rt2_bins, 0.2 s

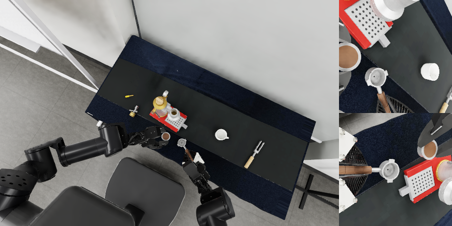R 367 -146 49, 41 39 -82, 85 -49 19, 18. L 388 5 98, 43 -51 -75, -76 -65 0, 47. Camera 273 -83 1174, 22 12 -97, 45 -89 -1

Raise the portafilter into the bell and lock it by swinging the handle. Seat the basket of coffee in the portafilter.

0 124 133 120 126 129 136 255 128 104 124 128 129 112 250
